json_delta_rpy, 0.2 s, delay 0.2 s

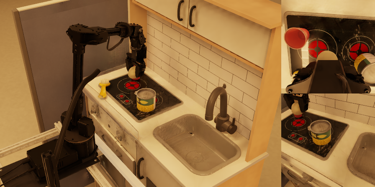R 303 134 76, -1 1 -100, 3 -100 -1, 43. Camera -347 -798 759, 48 67 -56, 81 -59 -1

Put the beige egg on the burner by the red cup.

{"arm": {"position": {"x": -0.9, "y": -0.4, "z": -5.3}, "rotation": {"roll": 0.0, "pitch": 0.0, "yaw": -0.3}, "grip": 0.00}}
